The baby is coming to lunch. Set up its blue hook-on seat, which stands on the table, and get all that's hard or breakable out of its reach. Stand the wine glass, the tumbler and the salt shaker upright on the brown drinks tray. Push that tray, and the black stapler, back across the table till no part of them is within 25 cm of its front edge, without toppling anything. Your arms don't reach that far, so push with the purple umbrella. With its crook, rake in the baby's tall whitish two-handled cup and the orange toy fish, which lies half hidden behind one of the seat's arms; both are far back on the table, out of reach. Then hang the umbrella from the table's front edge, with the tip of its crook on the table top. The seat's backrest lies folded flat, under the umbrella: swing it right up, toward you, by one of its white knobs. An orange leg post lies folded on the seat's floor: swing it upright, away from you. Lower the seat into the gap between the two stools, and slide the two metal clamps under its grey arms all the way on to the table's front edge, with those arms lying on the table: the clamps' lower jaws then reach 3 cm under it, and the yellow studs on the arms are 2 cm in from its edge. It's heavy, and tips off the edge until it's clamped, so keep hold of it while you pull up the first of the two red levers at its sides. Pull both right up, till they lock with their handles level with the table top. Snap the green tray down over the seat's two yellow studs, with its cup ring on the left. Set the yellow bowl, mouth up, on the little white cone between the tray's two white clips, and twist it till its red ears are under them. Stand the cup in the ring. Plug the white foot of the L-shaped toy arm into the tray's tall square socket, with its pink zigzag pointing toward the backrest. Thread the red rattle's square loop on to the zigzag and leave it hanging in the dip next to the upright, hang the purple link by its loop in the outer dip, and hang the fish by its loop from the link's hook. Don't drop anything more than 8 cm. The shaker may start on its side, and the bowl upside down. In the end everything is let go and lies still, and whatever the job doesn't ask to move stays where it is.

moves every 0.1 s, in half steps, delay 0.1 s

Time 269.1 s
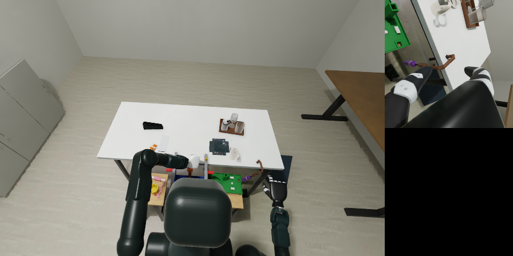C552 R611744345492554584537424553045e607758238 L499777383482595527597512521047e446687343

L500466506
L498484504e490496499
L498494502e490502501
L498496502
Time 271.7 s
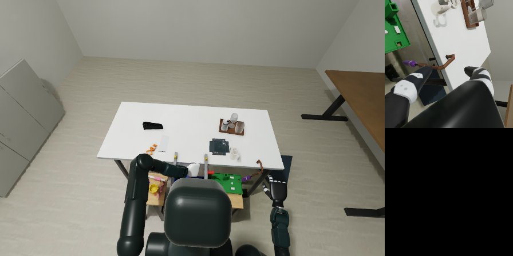C552 R611744345492554584537424553045e607758238 L499788373482594528597512521004e439700344

L502498528
L503498518e496510500
L501498514e494510498
L498488498
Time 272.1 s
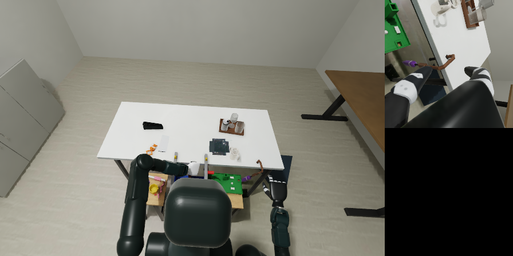C552 R611744345492554584537424553045e607758238 L499788375482595527597513519004e439700344

L495476484
L495452486
L501430492
L504420506
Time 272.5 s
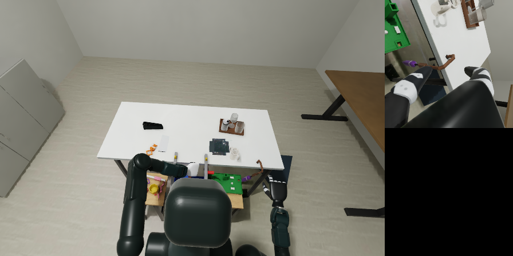C552 R611744345492554584537424553045e607758238 L498784372482595526597513521004e437698343

L505424512e482458495
L503454508e486480497
L502480506
L502496500
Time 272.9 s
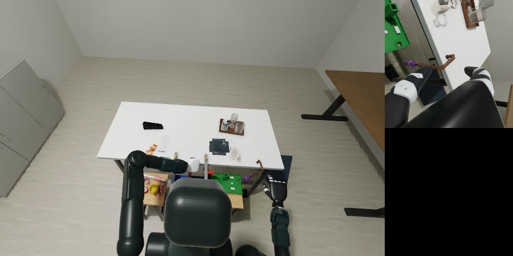C552 R611744345492554584537424553045e607758238 L498773374483595528597511522004e434691343

hold
hold
R500500500500500500495 L498500500495494492500
R500500500500500500495 L498502500491488483500
L494496500488482473500
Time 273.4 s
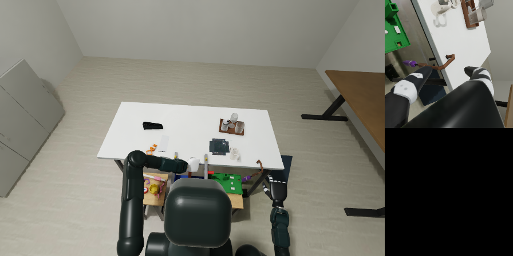C552 R611744345492554584537424553045e607758238 L498772374485595526597509523004e432692342

L488496499486480467500
L486488499486480465500
L484484499486478465500
R481520511492494503500 L482476499488480465500e428542475
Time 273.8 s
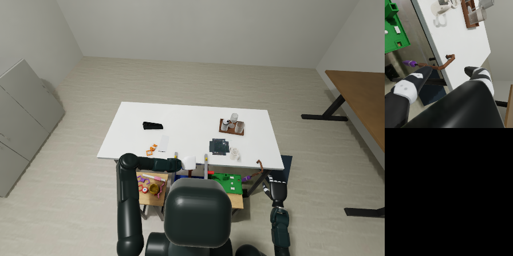C552 R611744345492554584537424553045e607758238 L497770373504599517593491535004e422696340

R463540522486490505500 L480472499490480465500e426546471
R454550529482488507500 L478476501490480467500
R452546531482488507500 L478478501492484472500
R454542531484488507500 L480478503494486476500
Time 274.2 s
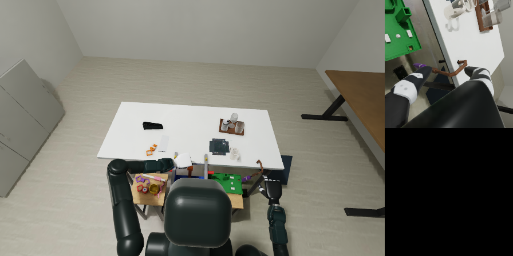C552 R605752348485562577536431563045e607759241 L494765373524596512584473547004e410703335

R454542531484488507500 L480476505496486474500
R450544533482486507500 L476476506496484474500e454538469
R450542531484486507500 L472478506494484476500e456540467
R452540533484486507500 L468480508494484476500
